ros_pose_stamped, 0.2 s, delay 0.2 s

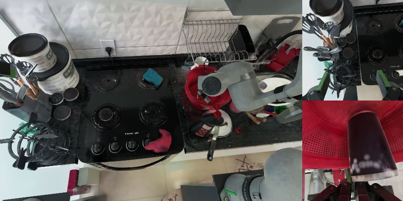R 522 -484 126, 49 -60 -64, 82 56 10, 10. L 352 333 469, 49 0 -87, -3 -100 -1, 91. Camera 75 -15 790, 47 -9 -88, -10 -99 5
right_pose: {position: {x: 0.5221, y: -0.4839, z: 0.1259}, orientation: {x: 0.441, y: 0.790, z: -0.158, w: 0.395}}
right_gripper: {position: 0.0096}
left_pose: {position: {x: 0.3516, y: 0.3326, z: 0.4686}, orientation: {x: -0.968, y: 0.018, z: -0.251, w: 0.003}}
left_gripper: {position: 0.0908}

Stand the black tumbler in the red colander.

right_pose: {position: {x: 0.5225, y: -0.4828, z: 0.1245}, orientation: {x: 0.443, y: 0.790, z: -0.160, w: 0.393}}
right_gripper: {position: 0.0256}
